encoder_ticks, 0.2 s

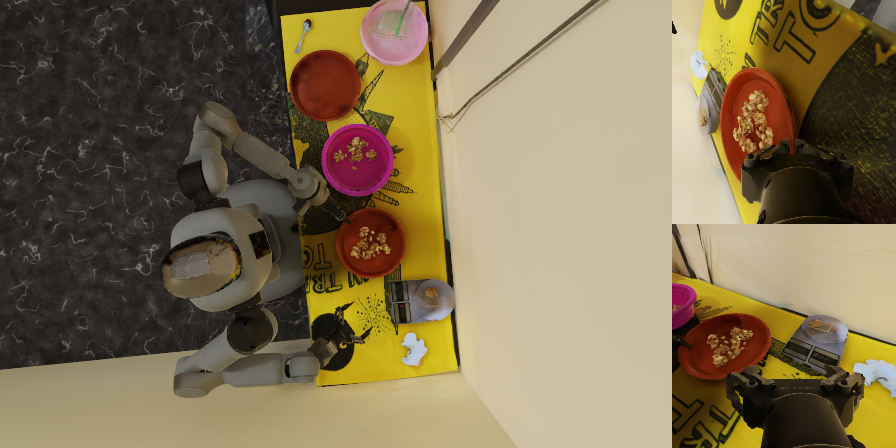R joints -121 72 71 135 19 -32 -38, 299 -342 130, 78 22 -59, 29 -96 3, 102. L joints 66 -54 11 -120 61 -8 53, 347 -34 20, 34 -60 -73, -36 63 -69, 9. Camera 324 30 1994, -1 -3 -100, 95 -32 0
671,2862,2861,3584,2263,1689,1614,102,2797,1437,2169,678,2747,1960,2655,9

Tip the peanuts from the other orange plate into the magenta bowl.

671,2862,2861,3584,2263,1689,1614,102,2800,1443,2164,669,2743,1961,2658,0
